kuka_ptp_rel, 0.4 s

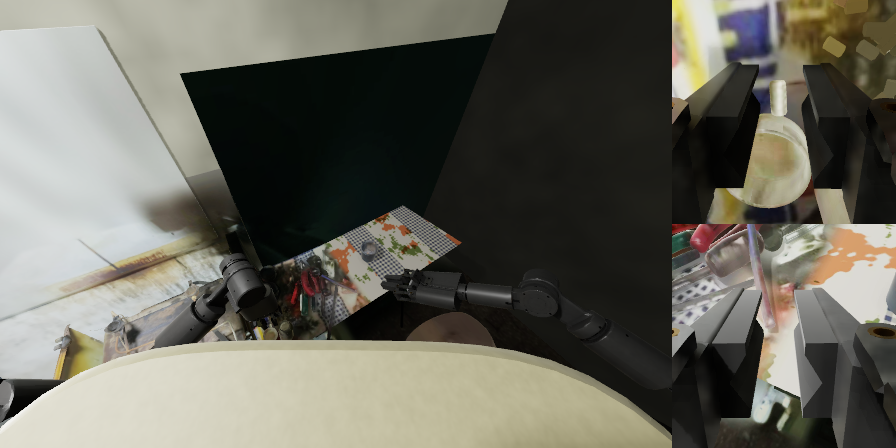R joints -78 41 56 -118 65 42 -22, 459 -159 148, 44 69 -58, 85 -53 0, 14. L joints -98 -96 141 -106 -2 115 -77, 385 212 15, 1 -1 -100, 42 -91 1, 19. Torso joints 265. Base. Camera 115 -1 771, 68 0 -73, 0 -100 0

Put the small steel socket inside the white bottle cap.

R: GRIP(14.5)
L: PTP_REL {A1 -0.09, A2 -0.08, A3 -0.01, A4 0.07, A5 0.17, A6 0.39, A7 -0.12}
L: GRIP(3.5)
SET_base({forward 0.0, left 0.0, turn_left 0.24})
